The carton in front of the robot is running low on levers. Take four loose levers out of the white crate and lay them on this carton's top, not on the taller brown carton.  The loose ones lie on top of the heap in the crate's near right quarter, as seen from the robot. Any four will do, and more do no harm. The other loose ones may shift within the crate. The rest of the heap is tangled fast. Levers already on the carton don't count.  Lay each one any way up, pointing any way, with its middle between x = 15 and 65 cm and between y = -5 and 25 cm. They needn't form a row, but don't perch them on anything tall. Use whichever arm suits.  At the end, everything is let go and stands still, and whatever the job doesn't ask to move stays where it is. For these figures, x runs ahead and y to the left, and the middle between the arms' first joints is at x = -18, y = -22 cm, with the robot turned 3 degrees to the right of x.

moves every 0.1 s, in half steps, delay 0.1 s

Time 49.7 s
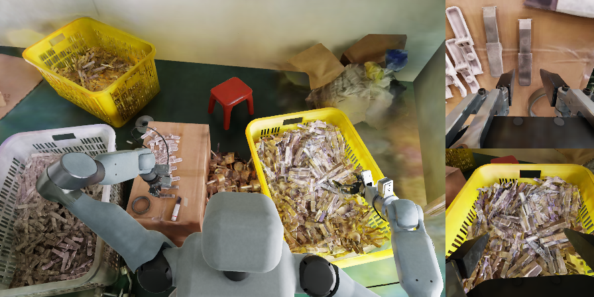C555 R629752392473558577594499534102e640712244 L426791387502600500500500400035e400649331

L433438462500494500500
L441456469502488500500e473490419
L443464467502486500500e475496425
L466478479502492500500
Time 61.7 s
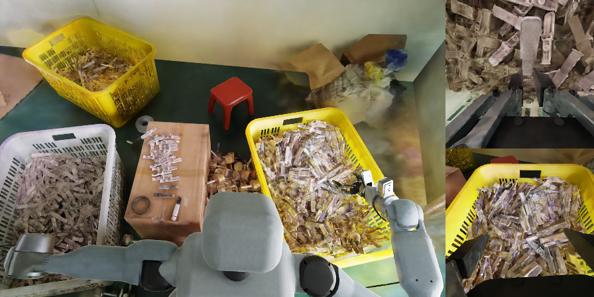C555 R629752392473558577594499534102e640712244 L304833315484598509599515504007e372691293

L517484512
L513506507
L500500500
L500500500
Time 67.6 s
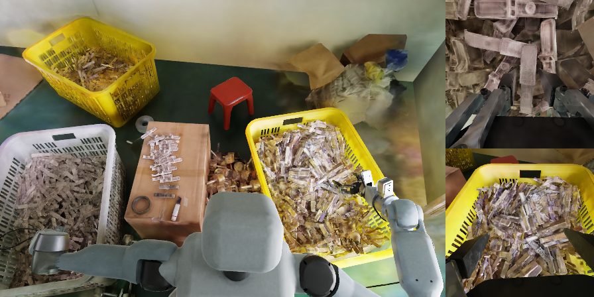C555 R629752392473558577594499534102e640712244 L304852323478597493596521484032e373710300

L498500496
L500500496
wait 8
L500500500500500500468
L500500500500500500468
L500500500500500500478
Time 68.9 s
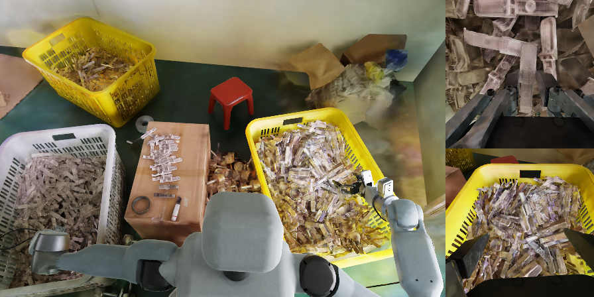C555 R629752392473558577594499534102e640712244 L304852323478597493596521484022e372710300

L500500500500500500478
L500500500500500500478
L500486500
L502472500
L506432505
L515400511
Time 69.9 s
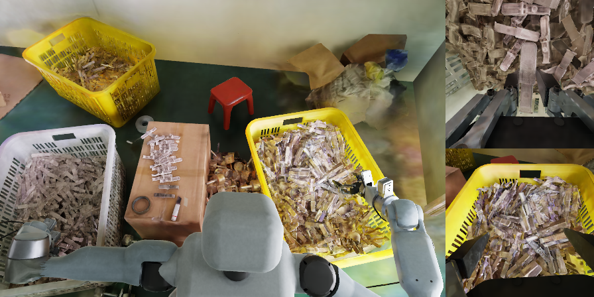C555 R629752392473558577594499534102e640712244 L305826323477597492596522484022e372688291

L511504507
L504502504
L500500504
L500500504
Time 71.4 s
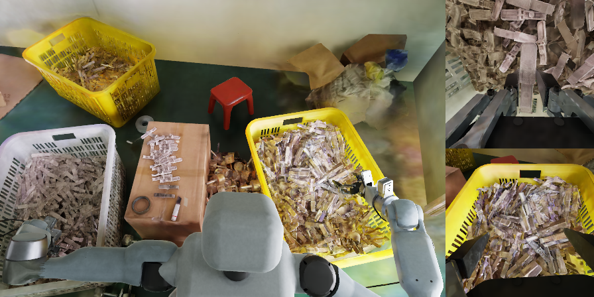C555 R629752392473558577594499534102e640712244 L307824324478597492597521484022e373684290

L521398514502510496490
L538398520501520492490
L552402525501524492490
L562408530503526492490e535414487
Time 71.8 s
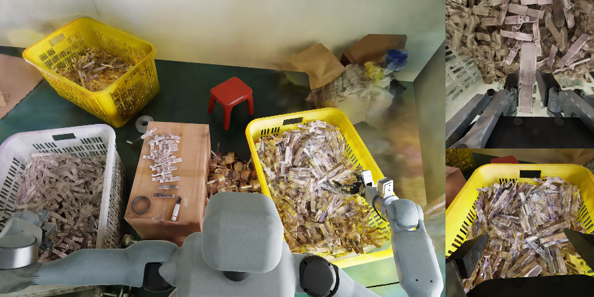C555 R629752392473558577594499534102e640712244 L311804326480598494595518476022e377670284

L574416531503530490490e539416493
L578420529499532492490
L585430534499532490490
L593438541501534490490
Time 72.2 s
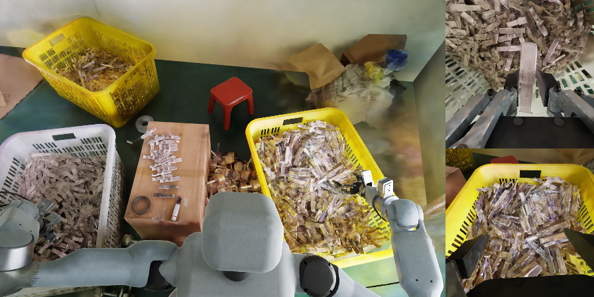C555 R629752392473558577594499534102e640712244 L325786332485599499589513456022e384655281

L581454535501530492490
L574466531501526492490
L568472526501524492490
L543482516501514494490
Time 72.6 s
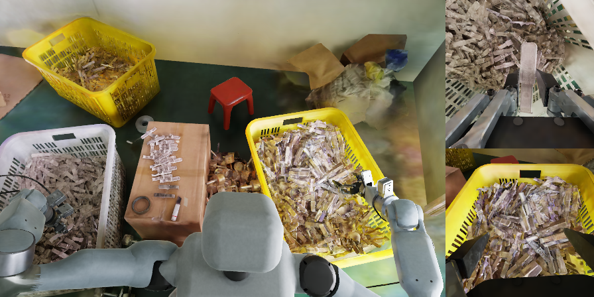C555 R629752392473558577594499534102e640712244 L340776339491600502579509439022e390647278

L545484518501514494490
L558480523501520494490
L570476530501524494490
L547488518500516496490
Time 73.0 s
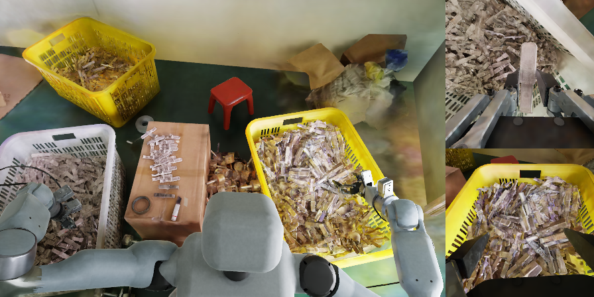C555 R629752392473558577594499534102e640712244 L350772343495600503571506430022e392645277

L546492520501516494490
L558490523501520494490
L570484530503524494490
L547492516501516494490
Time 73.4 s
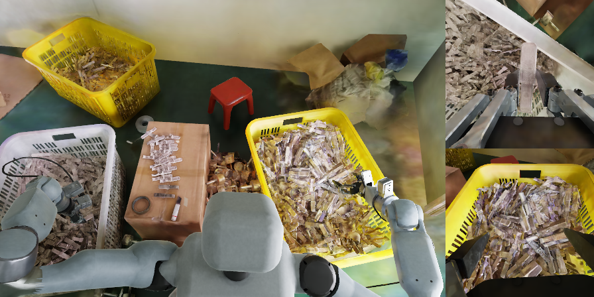C555 R629752392473558577594499534102e640712244 L361769348499600504561504421022e393643277

L547494518501516494490
L558494525501520494490
L574494531501524492490
L549500518500516496490
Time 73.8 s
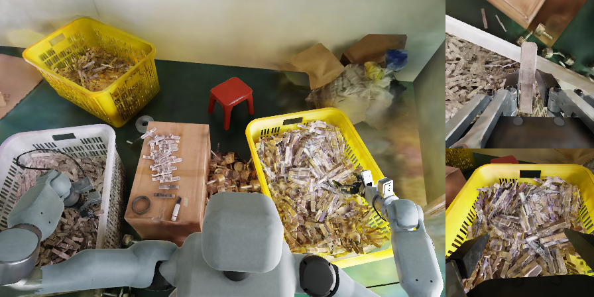C555 R629752392473558577594499534102e640712244 L371767353504600505551503414022e393643277

L549502518500516496490
L560502522499520494490
L574504529501524492490
L549504518500516496490
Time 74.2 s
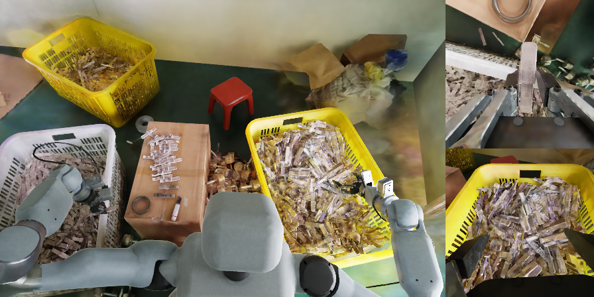C555 R629752392473558577594499534102e640712244 L382767357508600505539501408022e392644279

L549506516500514496490
L560510524501518494490
L574512527499522492490
L549508516498514496490
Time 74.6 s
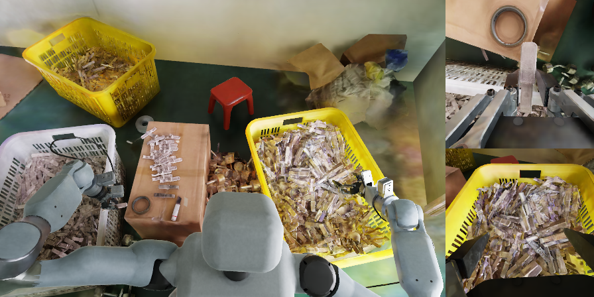C555 R629752392473558577594499534102e640712244 L393768362511599504528501404022e390646282

L545512518500512496490
L556518523501516494490
L570522524501520494490
L547512514500514496490
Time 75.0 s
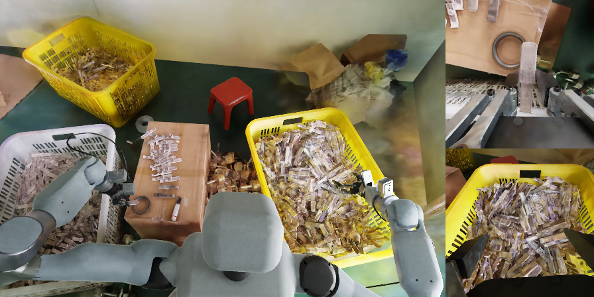C555 R629752392473558577594499534102e640712244 L403771367515599503517500401022e386651287

L547518514500512496490e480532522
L554526523500514496490e473546534
L570532524499516494490
L545520514498510496490
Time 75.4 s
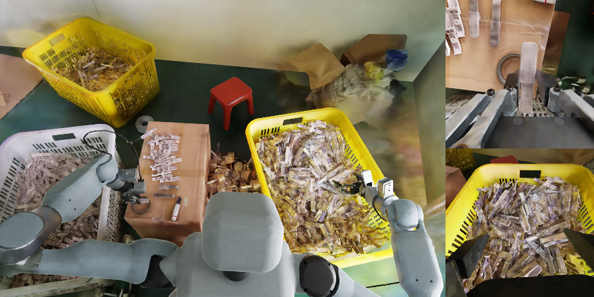C555 R629752392473558577594499534102e640712244 L413775371517598502508500400022e382657292

L541528512500508496490
L547540518500508498490
L559548517498508496490
L541530512498506498490
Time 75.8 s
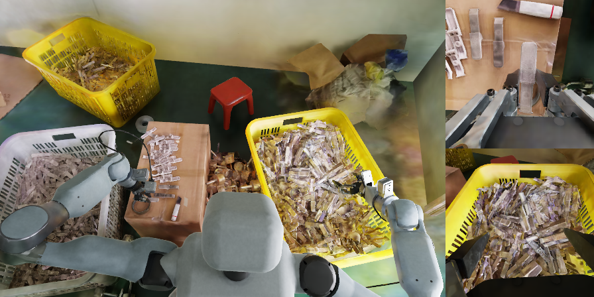C555 R629752392473558577594499534102e640712244 L422781375519598501502500400022e379665300

L531534509
L529542513
L528544507
L522536506e499520528
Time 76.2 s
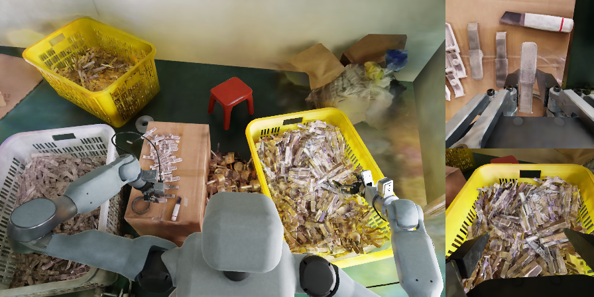C555 R629752392473558577594499534102e640712244 L429788378520598500500500400022e378671307

L518530506e500516522
L512526503
L508520501
L506516501
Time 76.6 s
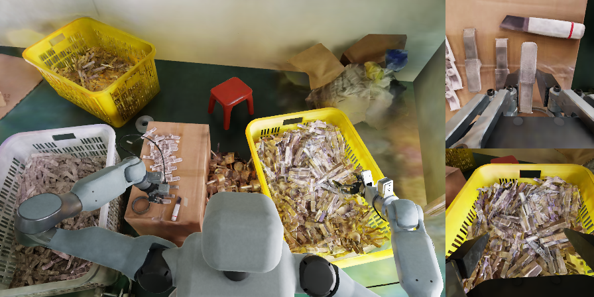C555 R629752392473558577594499534102e640712244 L432794379520598500500500400022e378673312

L504516502
L504516502
L504516500
L504514500
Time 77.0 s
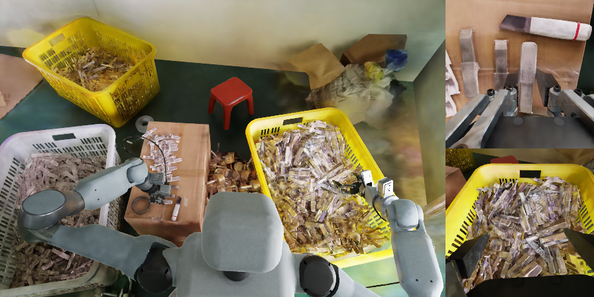C555 R629752392473558577594499534102e640712244 L433797379520598500500500400022e379674315

L502508500500500498514
L502502500500500498514
L500502500500500500512
hold
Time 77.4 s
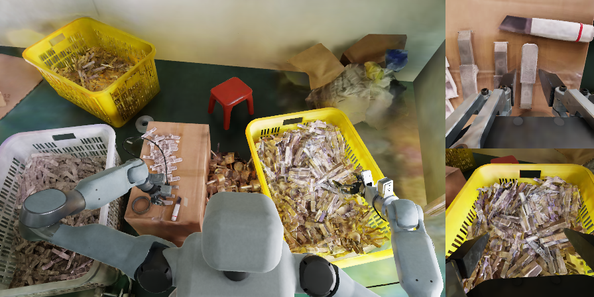C555 R629752392473558577594499534102e640712244 L434798379520598500499500400032e379674315

hold
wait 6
L488468497
L477436492
L459418488
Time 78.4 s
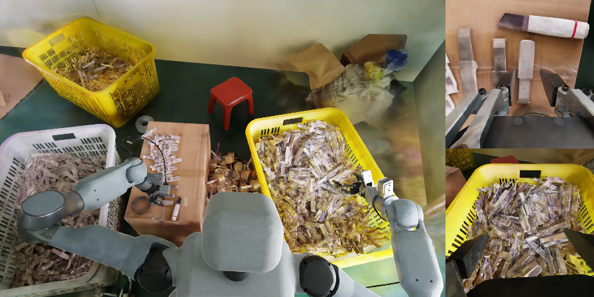C555 R629752392473558577594499534102e640712244 L432794378520598499499499400035e378673312

L442414481
L426424477504500500500e498476415
L412436476504502504500e515448427
L416456474501502508500
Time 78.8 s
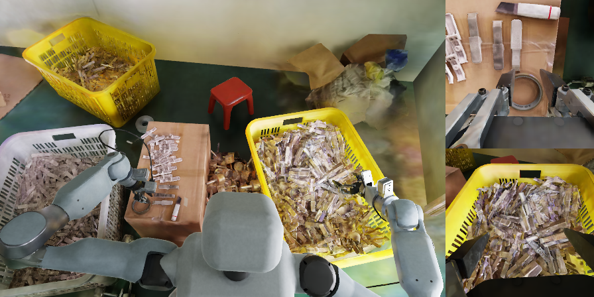C555 R629752392473558577594499534102e640712244 L419779374519598500498500400035e377670296

L424470477501502508500
L434480474501502506500
L457488484
L455492484499502506500
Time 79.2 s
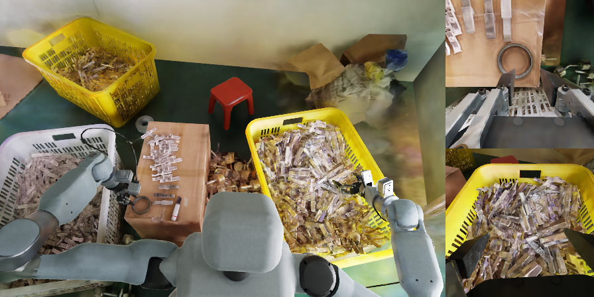C555 R629752392473558577594499534102e640712244 L405772370514599501496501400035e381660288

L442492479501504506500
L428490475501504508500
L453496482
L455500484501502506500
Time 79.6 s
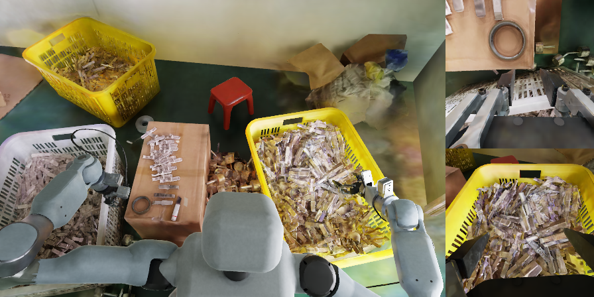C555 R629752392473558577594499534102e640712244 L394771366510600501493502400035e383656284

L442502479501504508500
L428502473501504508500
L455502484
L455504482499502506500
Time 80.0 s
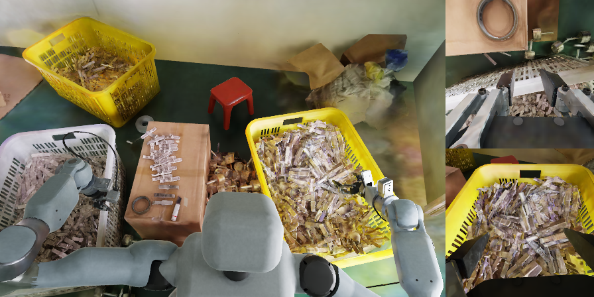C555 R629752392473558577594499534102e640712244 L383771362505600502489503401035e385653281

L442508479501504508500
L428510473501504510500
L455508482
L457510482502502504496
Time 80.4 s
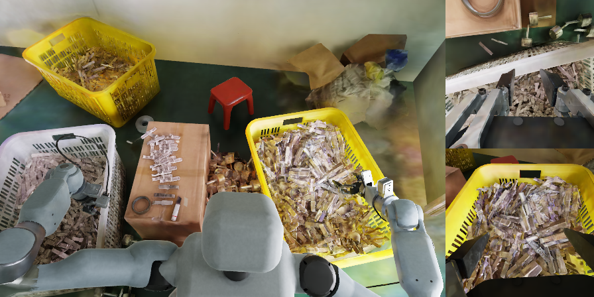C555 R629752392473558577594499534102e640712244 L372772359499600503486503401035e386652279

L444514479501506508500
L430518472501504510500
L459512482
L458516480499502506500
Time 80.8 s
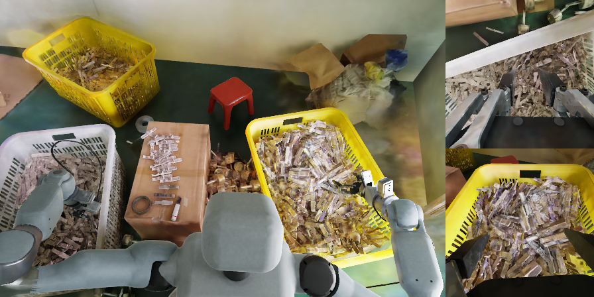C555 R629752392473558577594499534102e640712244 L361775355494600504482503402032e387651278

L446522479501506508500
L436528472501504508500
L460518480
L461522482499502506500
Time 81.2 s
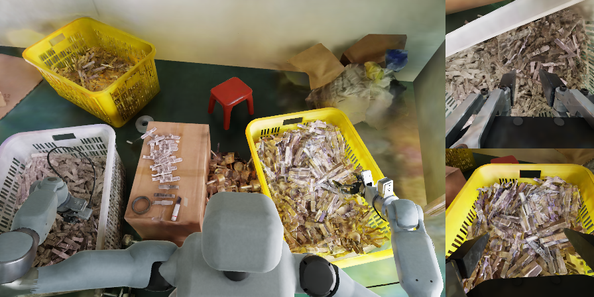C555 R629752392473558577594499534102e640712244 L351778351488599506479503402031e386652278

L449528481501506508500
L440536473501506508500
L462522480501502506500
L463526483499502506500
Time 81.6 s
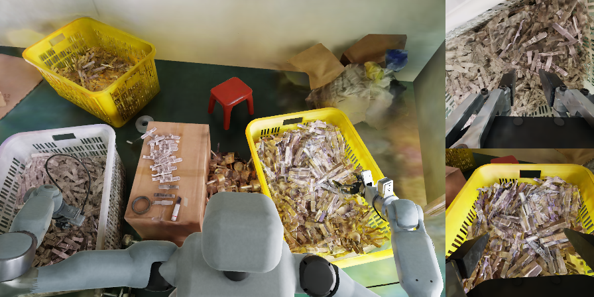C555 R629752392473558577594499534102e640712244 L341783348483598508475503403031e385654278

L451536484501506508500
L442544475501504508500
L464528479
L466530481500502504500
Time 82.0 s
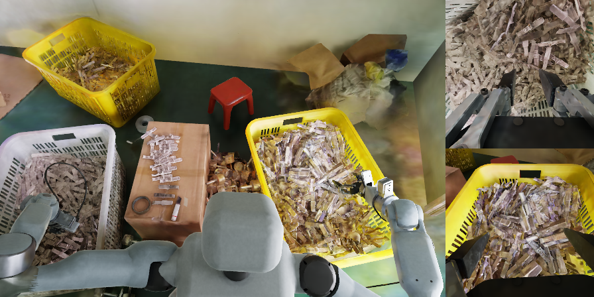C555 R629752392473558577594499534102e640712244 L331789345478597510472503404031e383657279

L455540482501506508500
L446552473499504508500
L468534481
L467534483499502506500
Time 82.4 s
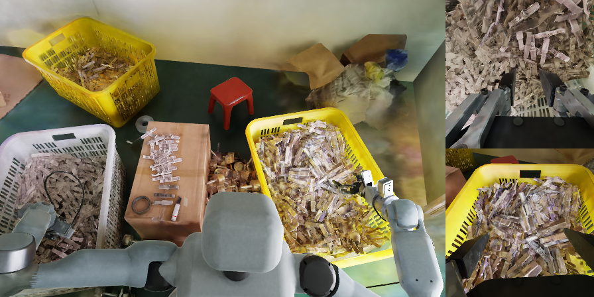C555 R629752392473558577594499534102e640712244 L323797342474596511468503405031e381661281

L457544484501504508500
L454558474499504508500
L468536481
L472538481500502504500
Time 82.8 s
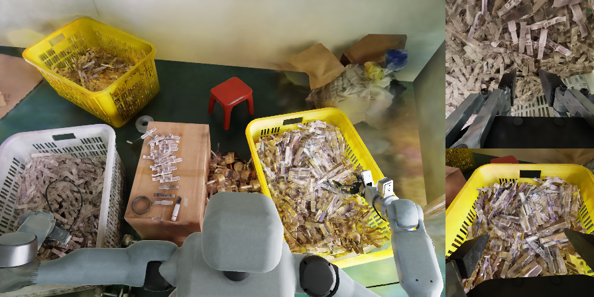C555 R629752392473558577594499534102e640712244 L315805340469594513465502406031e378667284

L465550485501504506500
L460564474499504506500
L474540482
L473540484498500504500
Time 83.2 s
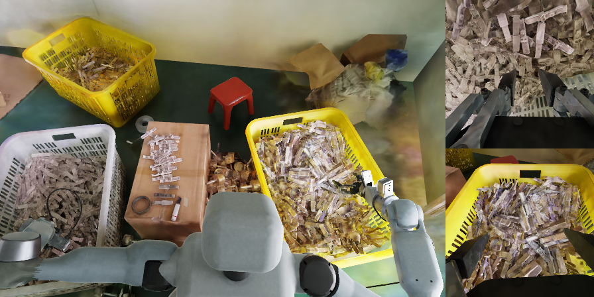C555 R629752392473558577594499534102e640712244 L309814338466593515463502407031e375674287

L469554487499502506500
L470570481499504506500
L477542484
L477542484
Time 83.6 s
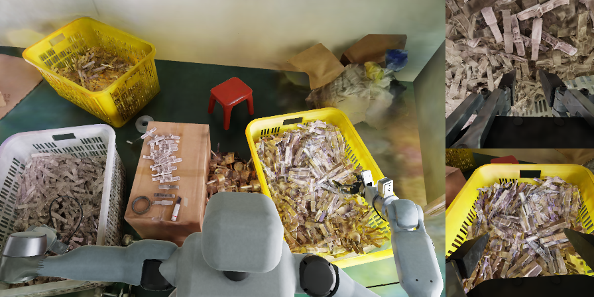C555 R629752392473558577594499534102e640712244 L304825336463592516461501408031e373682291

L477552490
L481560486
L479544488
L485522491
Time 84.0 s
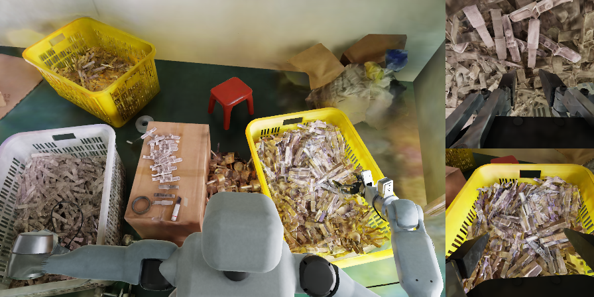C555 R629752392473558577594499534102e640712244 L300834335463591517461501408031e372691294

L491520491
L495524493
L497528492
L495520493
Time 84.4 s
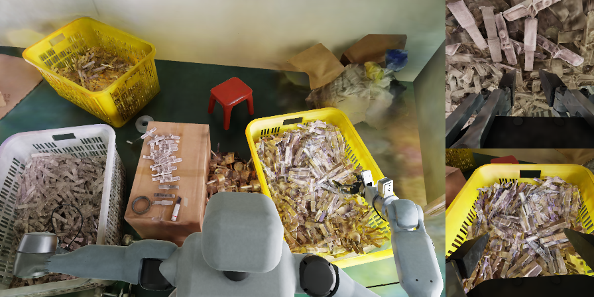C555 R629752392473558577594499534102e640712244 L298839334463591516461501408031e372695295

L495516493
L497516494
L499518494
L498518496
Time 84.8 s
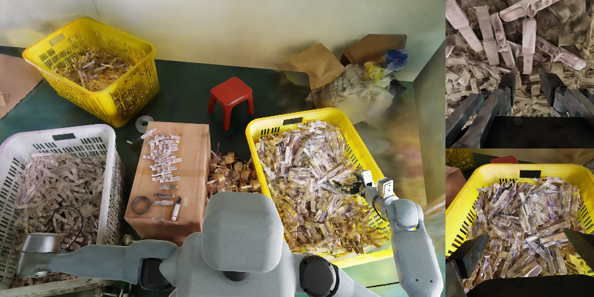C555 R629752392473558577594499534102e640712244 L297842334463591516461501408031e372699296

L498514496
L500506496
L501502494
L500502496
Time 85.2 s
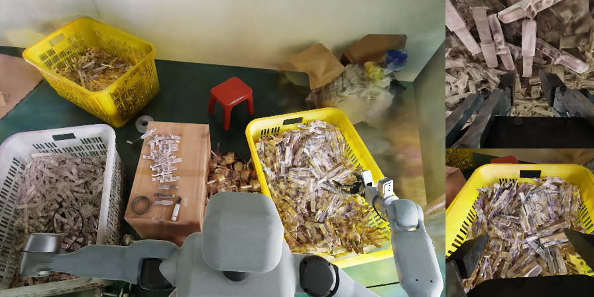C555 R629752392473558577594499534102e640712244 L297844334463591516461500408031e372701297

L500502496
L500502496
L502502496
L502504496
L502502498
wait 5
L500508500
L496512500
L494514501
L490512501
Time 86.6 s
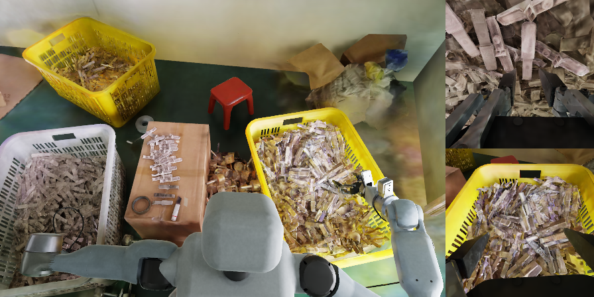C555 R629752392473558577594499534102e640712244 L297845334463592516461500408031e372702297

L492510501
L494510501
L492512501
L492514501
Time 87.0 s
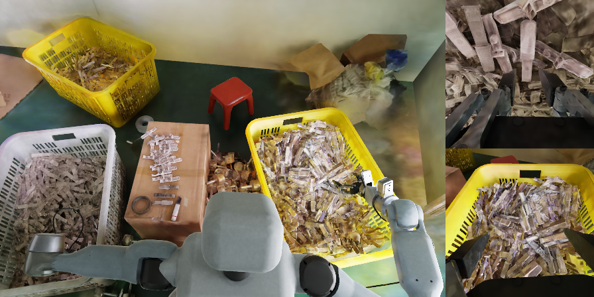C555 R629752392473558577594499534102e640712244 L296848334463592516461500408031e372705298

L492512501498502502500
L492510501
L494510503
L493510505
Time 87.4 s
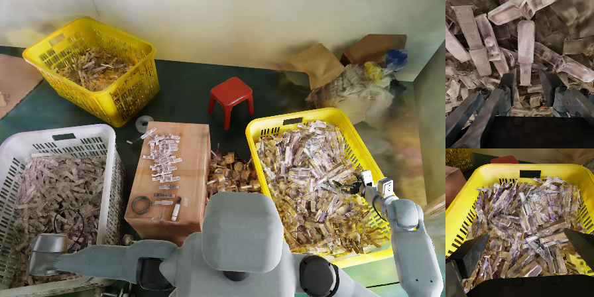C555 R629752392473558577594499534102e640712244 L294850334463592515460499408031e372709299

L493508505
L493508505
L493508505
L493510505
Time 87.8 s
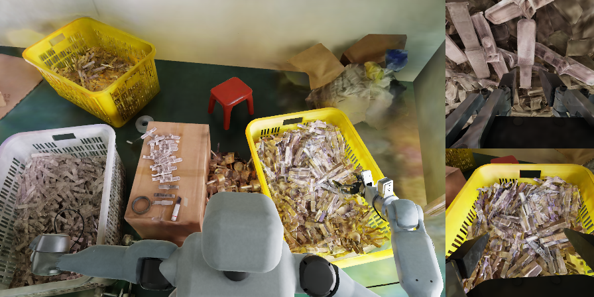C555 R629752392473558577594499534102e640712244 L294852334463592515460499408031e373712299

L493510505
L493508505
L494506503
L496502504
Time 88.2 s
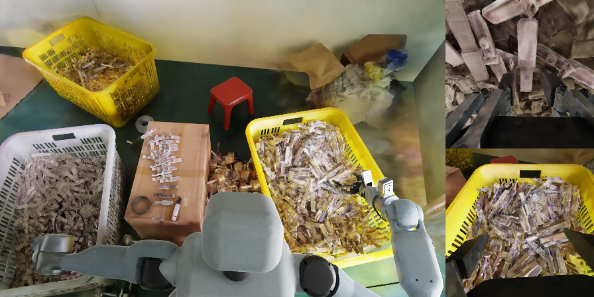C555 R629752392473558577594499534102e640712244 L293855334463592515460499408031e373715300

hold
hold
hold
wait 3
L500500500500500500468
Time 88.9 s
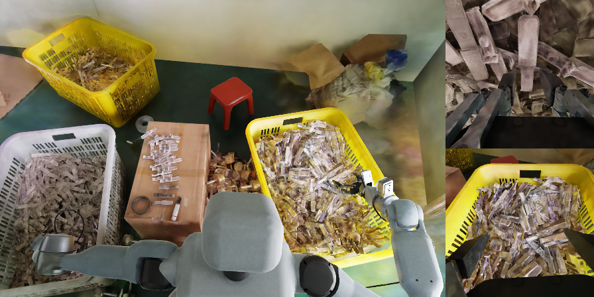C555 R629752392473558577594499534102e640712244 L292855335462591515460499408031e373715300

L500500500500500500468
L500500500500500500479
L500500500500500500484
L500500500500500500484
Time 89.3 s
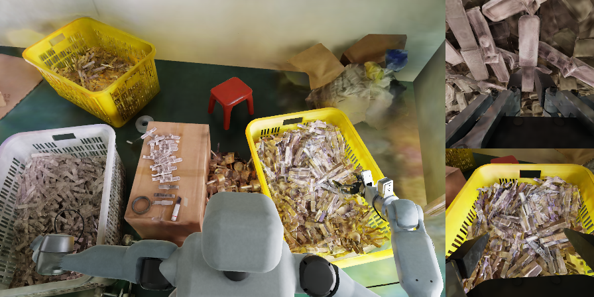C555 R629752392473558577594499534102e640712244 L292855335462591515460499408016e373715300

L500500500500500500484
L502486498
L506474497
L510430495
L517396493
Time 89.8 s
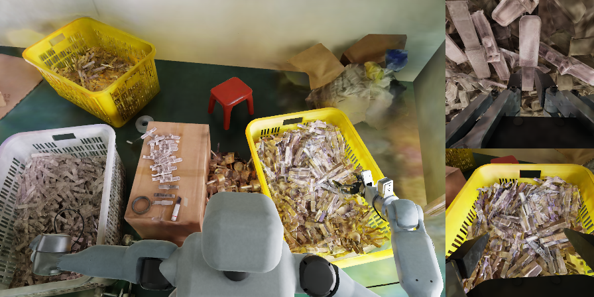C555 R629752392473558577594499534102e640712244 L293850334463591515460499408016e373709299

L527384494
L541394496
L530442499
L516486501
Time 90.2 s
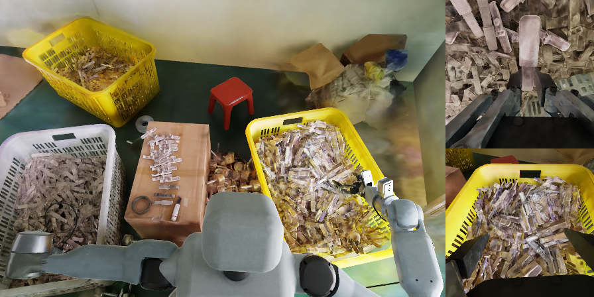C555 R629752392473558577594499534102e640712244 L296828332461591515460499408016e372688294

L514508501
L504502500
hold
hold
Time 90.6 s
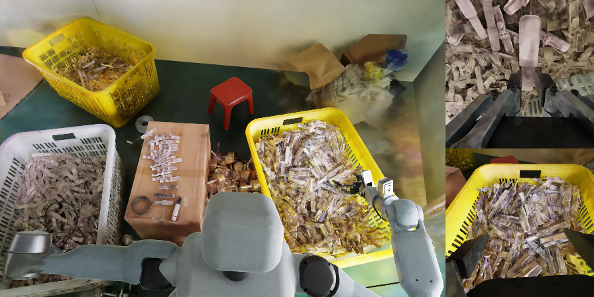C555 R629752392473558577594499534102e640712244 L297828332462591515460499408016e373685293

L510462505
L519426512
L526400522502496498490
L540400526503492494490
L547400530501492494490
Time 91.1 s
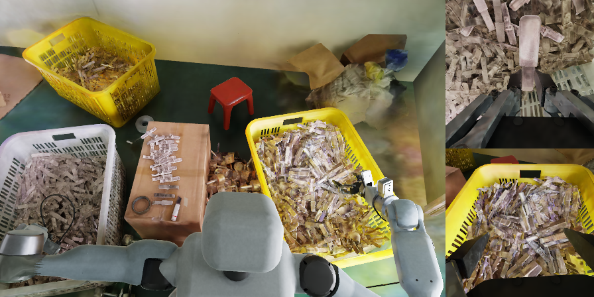C555 R629752392473558577594499534102e640712244 L300812334463592514463499407016e375673289

L549402535500492496490
L559408541503492494490
L562410542501492494490e535434489
L566414544501490494490e535440493
